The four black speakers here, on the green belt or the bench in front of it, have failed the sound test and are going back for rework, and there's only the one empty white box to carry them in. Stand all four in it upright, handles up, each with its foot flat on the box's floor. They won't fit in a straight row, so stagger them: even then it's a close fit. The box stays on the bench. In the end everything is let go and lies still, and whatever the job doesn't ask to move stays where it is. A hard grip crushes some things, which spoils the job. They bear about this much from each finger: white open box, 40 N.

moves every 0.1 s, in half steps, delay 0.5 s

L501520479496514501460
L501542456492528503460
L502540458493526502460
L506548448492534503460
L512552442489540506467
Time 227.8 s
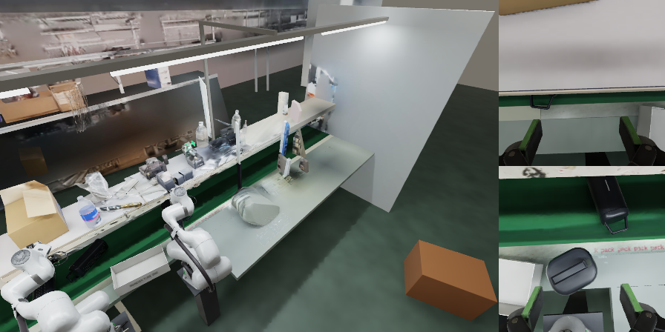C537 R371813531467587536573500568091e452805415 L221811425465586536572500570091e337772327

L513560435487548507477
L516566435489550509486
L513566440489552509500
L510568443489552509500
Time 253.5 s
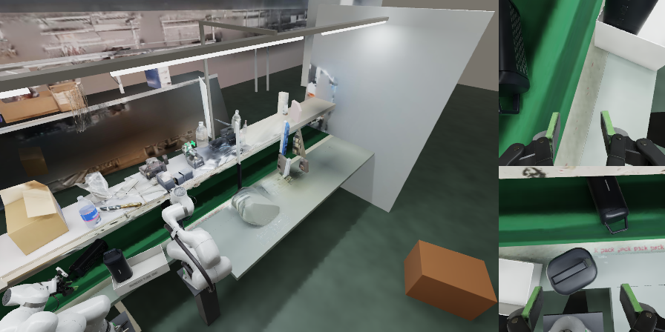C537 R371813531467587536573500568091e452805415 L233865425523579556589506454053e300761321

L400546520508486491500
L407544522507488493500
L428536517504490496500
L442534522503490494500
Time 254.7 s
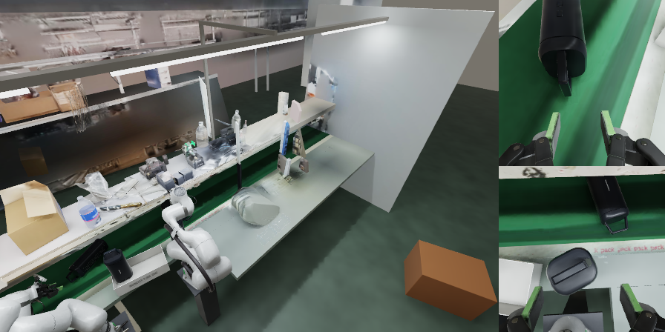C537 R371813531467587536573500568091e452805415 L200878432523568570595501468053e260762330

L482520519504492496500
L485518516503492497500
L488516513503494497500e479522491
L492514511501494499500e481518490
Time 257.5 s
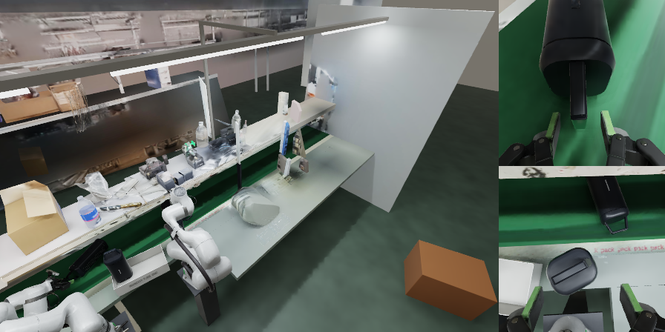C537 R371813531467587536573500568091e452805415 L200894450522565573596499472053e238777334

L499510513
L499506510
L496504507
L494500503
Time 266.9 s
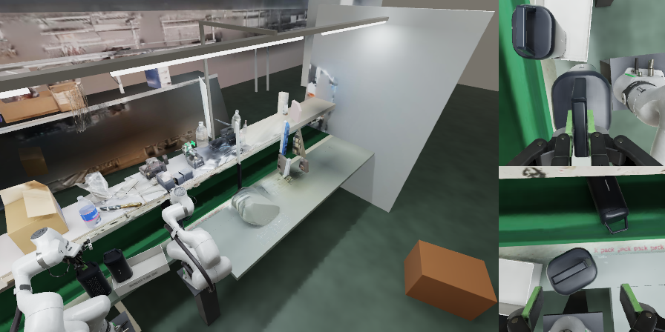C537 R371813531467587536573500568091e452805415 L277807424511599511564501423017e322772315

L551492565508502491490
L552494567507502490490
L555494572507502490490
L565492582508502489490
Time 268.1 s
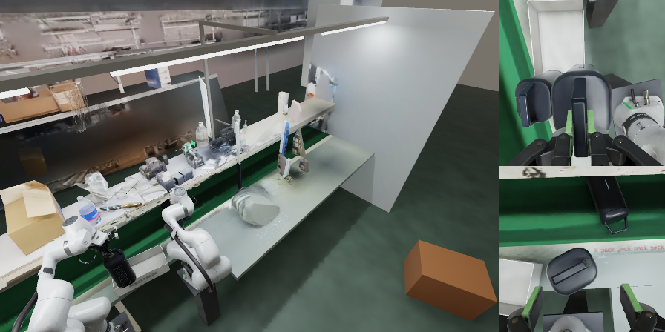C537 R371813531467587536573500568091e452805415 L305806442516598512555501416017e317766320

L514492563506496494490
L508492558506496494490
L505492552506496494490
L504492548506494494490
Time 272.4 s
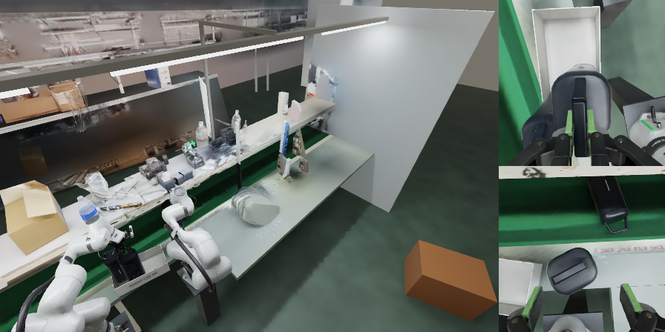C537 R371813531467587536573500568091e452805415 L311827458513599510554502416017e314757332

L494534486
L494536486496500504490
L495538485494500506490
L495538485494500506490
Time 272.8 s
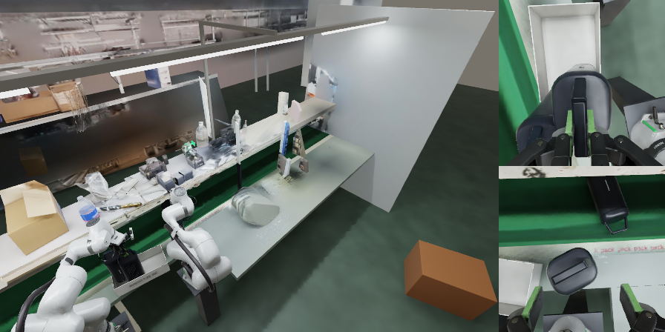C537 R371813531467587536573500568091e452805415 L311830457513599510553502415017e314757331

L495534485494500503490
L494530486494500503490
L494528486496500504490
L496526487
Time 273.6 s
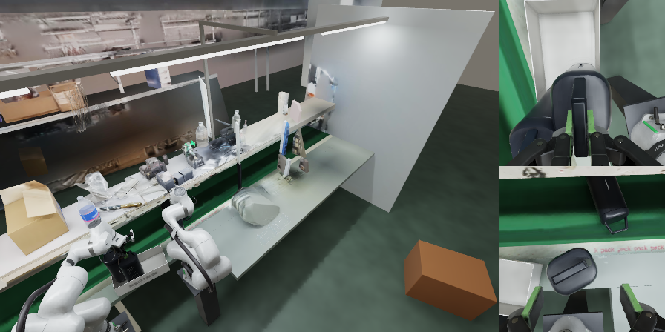C537 R371813531467587536573500568091e452805415 L310833456512599509553501416017e315757331

L494514492497500503528
L498512493497500503519
L500510494497500503510
L500506497
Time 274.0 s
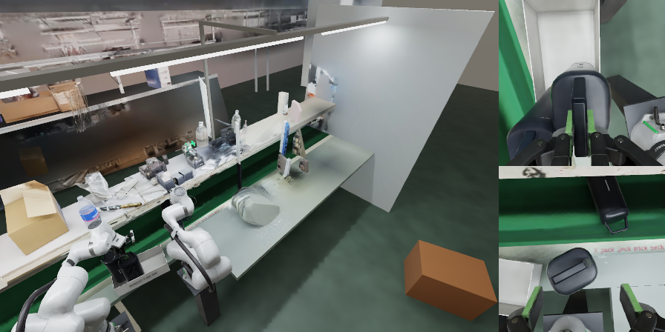C537 R371813531467587536573500568091e452805415 L310835456512599509553501415017e314757331

hold
hold
hold
hold
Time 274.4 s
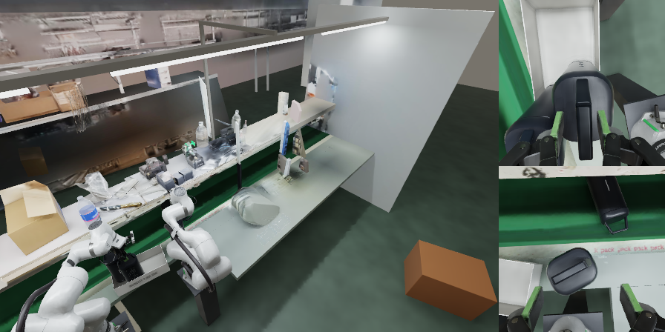C537 R371813531467587536573500568091e452805415 L310836455511599508553501415045e314757331

hold
hold
hold
hold
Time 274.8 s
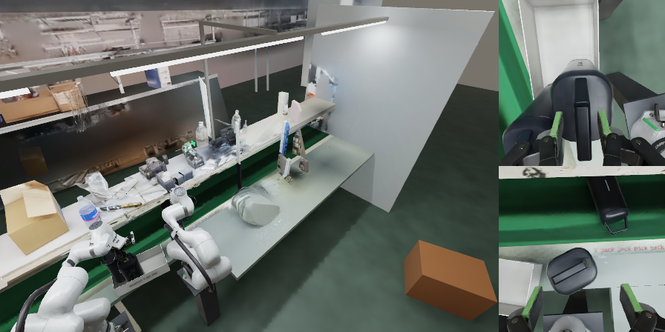C537 R371813531467587536573500568091e452805415 L309836455510599508553501415045e314757331

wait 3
R499502499499490499461 L497470497
R497504500497480497461 L491440495499496499500
R496506499496470496464 L488412489
R496506499496474496474 L488422486
R496504499494472494484e519468529 L471432469500490497540
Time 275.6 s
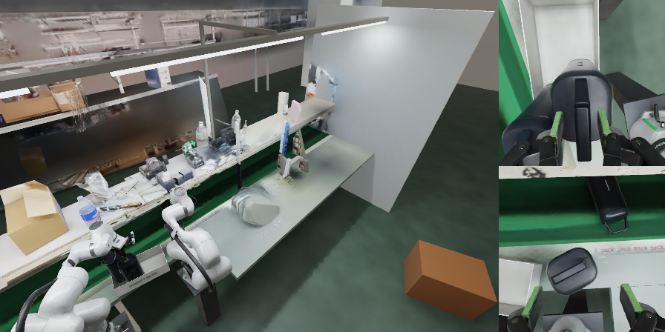C537 R371813531467587536573500568091e452805415 L310837455510599508553501415045e314757331

R499504499494470492494e518464531 L454442453499484499540
R501504499494466492500 L438444440499480499540
R501504499493472493500 L448452447499484499534
R500504497493472493500 L444458443500484497524
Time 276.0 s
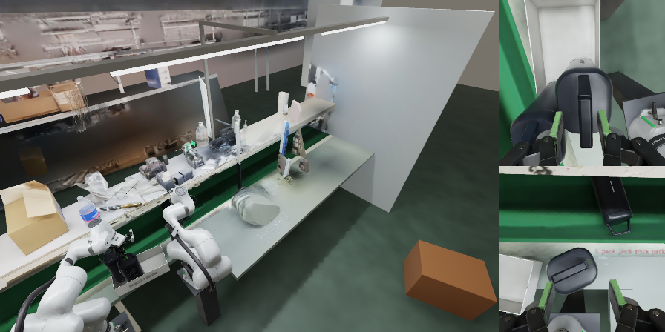C537 R371814531464587533568500573063e453804416 L309830455510599508554501416045e314757330

R501504496494470492500 L441462438499482499515
R501504496494466489500 L431464431499480499506
R503502497496472490500e515466534 L445472442500484497500
R503502500496472490500e515464536 L445474439500484497500
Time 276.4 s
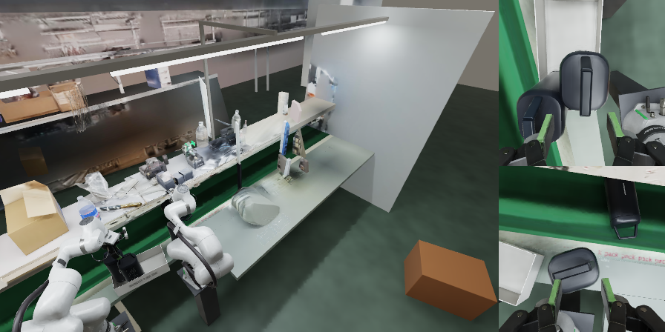C537 R370814531462588527558499582052e455801419 L303823451510599509560501420071e314759327

R504504501496470490500 L444478435500482497500
R504506499496466490500 L433478428500480497500
R504504499494472492500 L448484439500484497500
R503502500496470490500 L448484436500484497500
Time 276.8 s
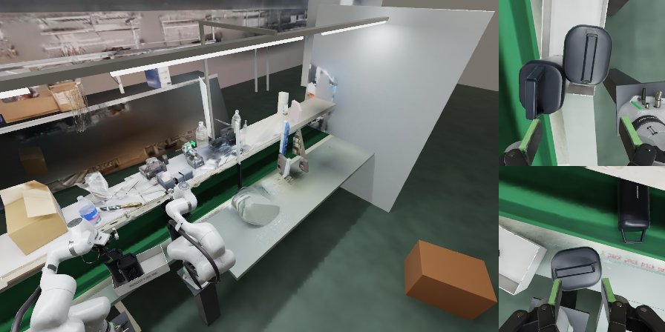C537 R369815531461590521546500589052e458798423 L293818445509599509567501426091e317763323

R503502500496468490500 L445486433500484497500
R503504500497466489500 L436484428500482497500
R504504501497472492500 L451486439500486497500
R504504501497472492500 L452486437500486497500
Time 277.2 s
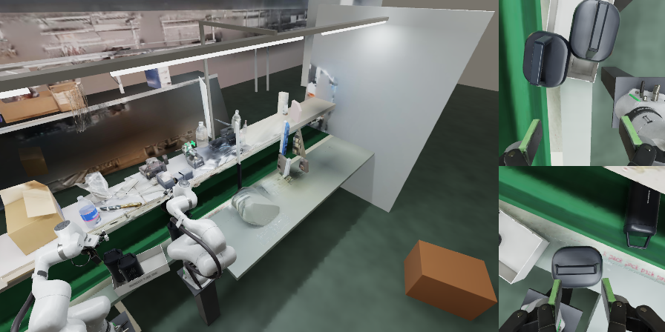C537 R369816531461591515534499594052e459794427 L284814438508599510574501432091e319766320

R506504500498470490500 L448484433500486497500
R506504500498466490500 L439480428499484496500
R504502501498472490500 L452482440500488494500
R504502501498470490500 L451478439501488496500
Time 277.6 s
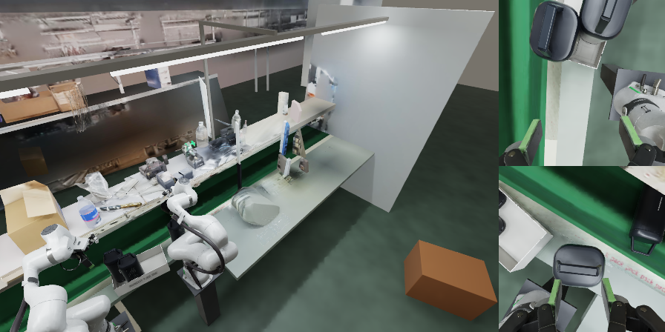C537 R368817530462592509521499598052e462791432 L274812430507599511580502440091e322769319

R504502501498470490500 L451478439500488497500
R504502501498470490500 L451478439500488497500
R506502503497474492500 L455480443501490496500
R506500503498480493500 L471484455500496494500
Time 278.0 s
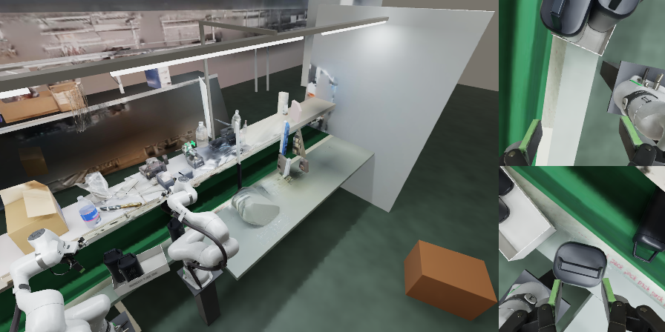C537 R368818530464593504508499600052e464789437 L265810423505599512585501448091e324771318

R506502503500470492500 L488488466
R504506501500460489500 L500490477
R501508501501450487500 L504492482499506496500
R500508503501446487500 L502494483499506496500
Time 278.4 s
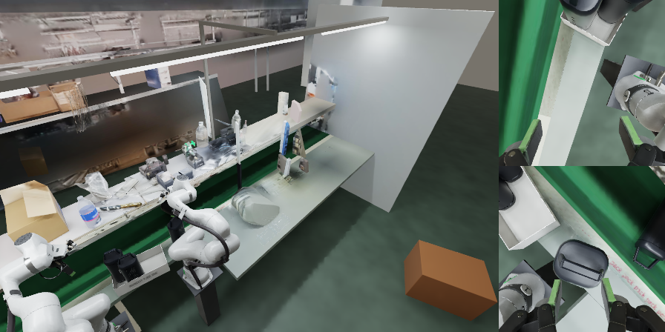C537 R367818530467594499495499600052e465786442 L256808416504599513590502456091e326771319

R499506504503444486500 L502494483499506496500
R500506506503444486500 L504494484499506496500
R500506506503444486500 L503494486
R501506504504444487500 L503496491
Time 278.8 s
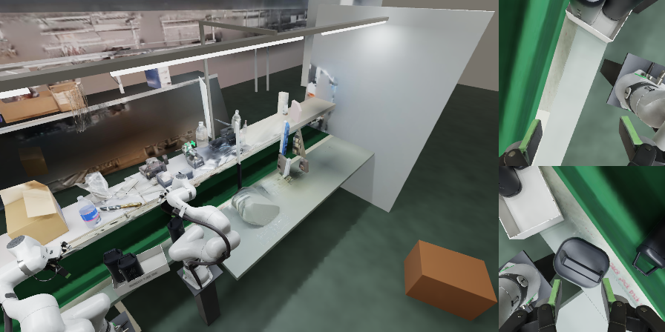C537 R367819530470595495481499598052e466784447 L253807413504599513591501459091e327771319

R501506504504444487500 L501498496
R501506504505444489500
R501506504505444489500
R502506507507444490500 L503500503
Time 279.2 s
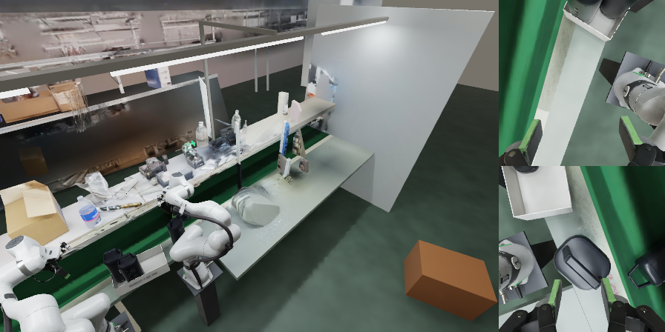C537 R366821530477597490455498589052e467781456 L253807412506599513591500458091e327771319

R500506506507446490500 L501500504
R500506506508446491500 L501500504
R501508504508444491500 L501500504
R501510504507444493500 L501500504
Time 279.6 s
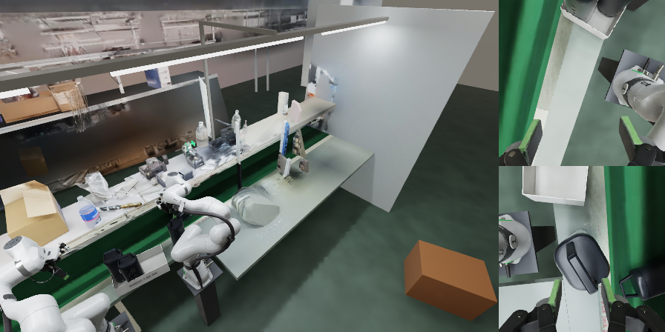C537 R366822529485598488433499574052e468779464 L253806411506599512590500456091e327771319

R501508504506460494500 L501500504
R503504503503476497500 L501500504
R506500503501486499500 L503500503
R506500503499492499500
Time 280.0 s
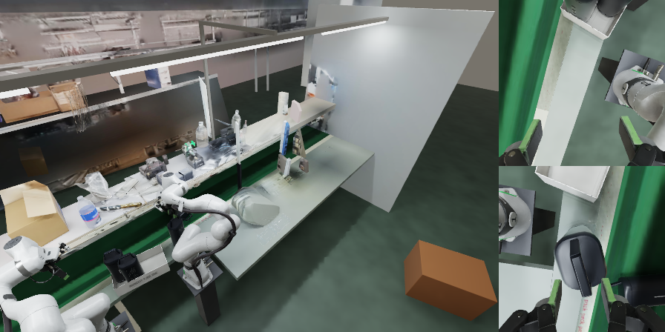C537 R365824530492599490416499554052e468778471 L253806411506599512590500456091e327771319

R506500503499494499500
R506500503
R504498501
R501496501
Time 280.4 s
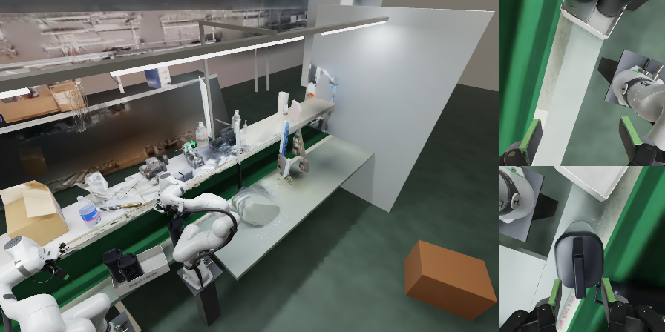C537 R364825530496600492407499538052e468778475 L253806411507599512590499456091e327771319

hold
hold
hold
hold
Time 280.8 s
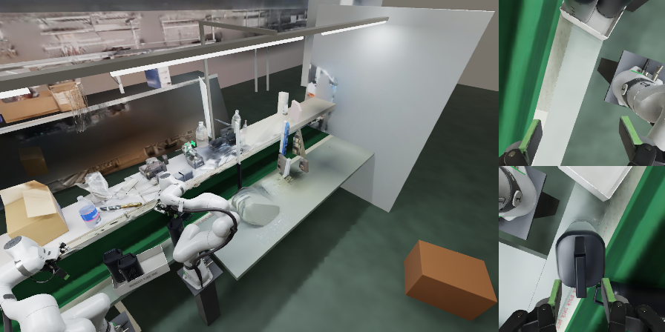C537 R365825530497600492407500536052e468778476 L254806411507599512590499456091e327771320

hold
hold
hold
hold
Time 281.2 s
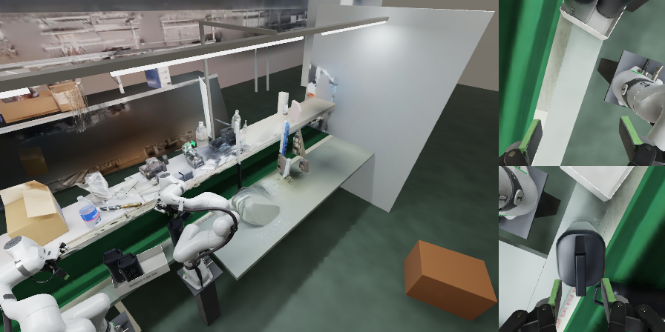C537 R365825530497600491406500535052e469778477 L254806411507599512590499456091e327771320

hold
R500522500
R501536501500502500500
R500546500
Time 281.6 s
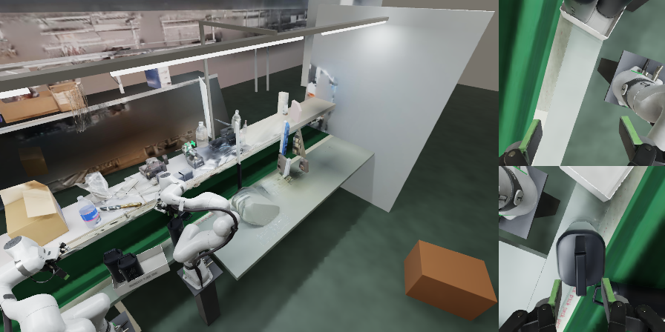C537 R365825530497600491406500535052e469779477 L254806411507599512590499456091e327771320

R496542499501504501500
R490538499501504504500
R489534500503504506500
R489532500503506506500
R489532500503506506500
R492524500503506506500
R492524500503506506500
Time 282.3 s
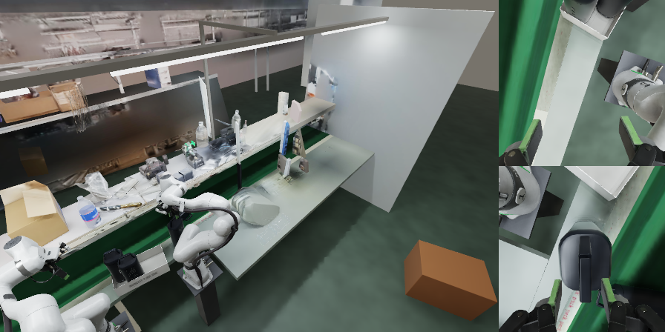C537 R367829530499600490406503534052e469779478 L254806411507599512590499456091e327771320

R493524502503506506500
R492524503503506506500
R492520503503506506500
R492516503503506506500
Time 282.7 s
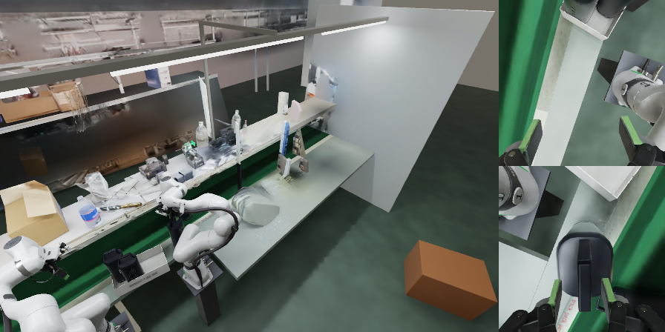C537 R366833530499600490406503534052e470780478 L254806411507599512590499456091e327771319

R492512503503506506500
R493512504503506506500
R497510503504506504460
R499506501503504503460
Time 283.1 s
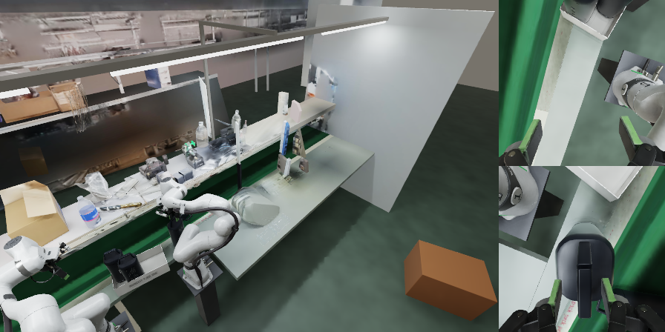C537 R366835530499600490406503534052e470780478 L254806411507599512590499456091e327771319

R500502500501502501460
R499498499501500501462
R499496499500500500471
R499498499501500499481
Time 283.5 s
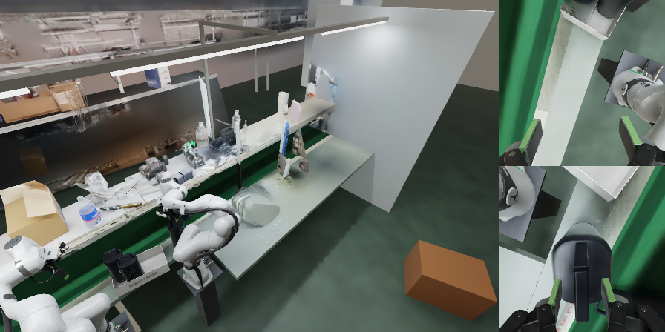C537 R365836530498600491406501535050e470780477 L254806411507599512590499456091e327771319

R499498499501500499484
R499498499501500499484
R500498500501500499484
hold
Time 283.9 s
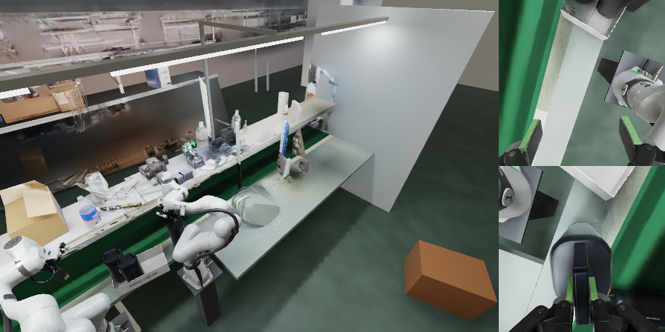C537 R365837530496600491407500537018e470781475 L254806411507599512590499456091e327771319

hold
hold
hold
hold
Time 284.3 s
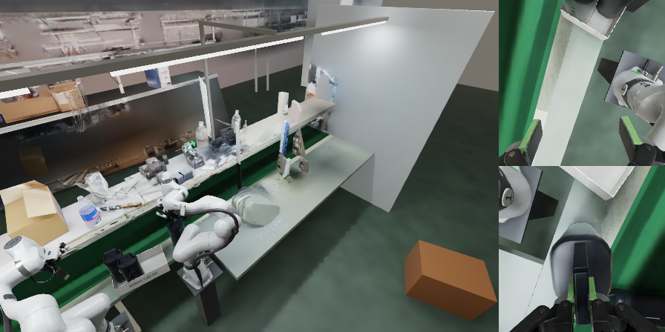C537 R365837530496600492407500537017e470781475 L254806411507599512590499456091e327771319

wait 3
R500480500
R500464500
R501436501504500499490
R501410501506500497490
R501416501
R497432500
R496452496493500502490
R494464492493500502490
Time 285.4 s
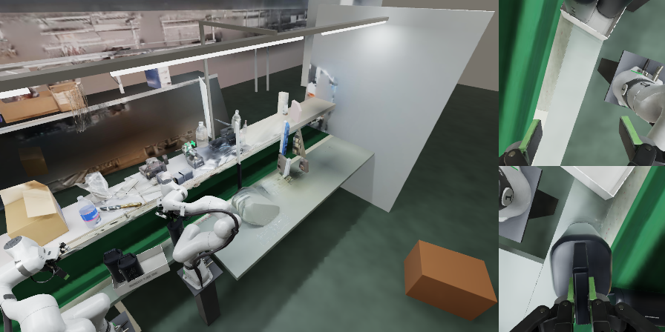C537 R365836530497600493407500536017e470781475 L254806411507599512590499456091e327771319

R494468492492498500490
R494468492493498502490
R494470494493498502490
R494478497
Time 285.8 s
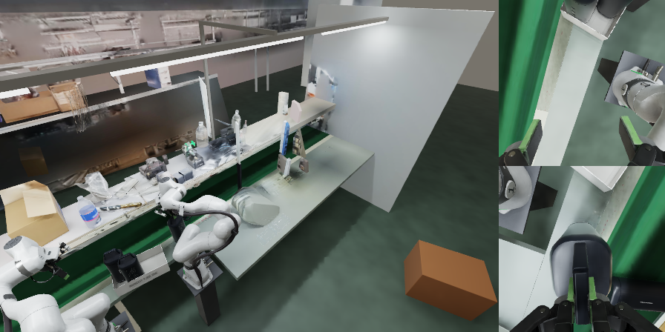C537 R366830531498600499407499537017e470780474 L254806411507599513590499456091e327771319

R497488500
hold
hold
R503504500
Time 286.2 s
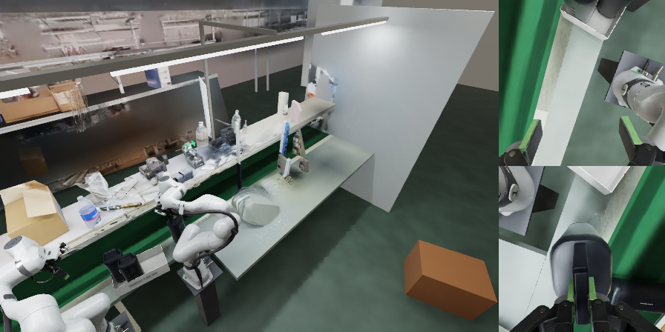C537 R366828530498600496407500536017e469779475 L254806411507599512590499456091e327771319

hold
hold
hold
hold
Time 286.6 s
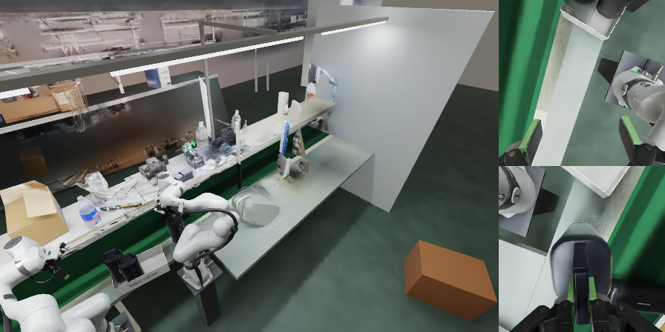C537 R365825530498600495407500536017e469778476 L254806411507599512590499456091e327771319

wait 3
R478492485499506501490
R454480470499510501490
R456480471500510503490
R440470467503514500490
R429462467503518500490
R423458468503518500490
R414440459506524500490
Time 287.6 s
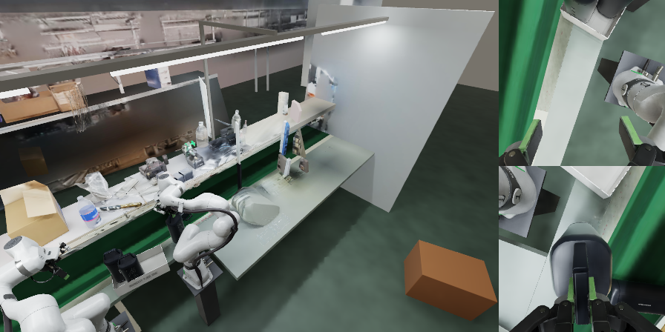C537 R364825529498600494407500537017e468778476 L254806411507599512590499456091e327771319

R409426454507528498490
R408420437507534498490
R411420425506538497490
R418442424503538497490
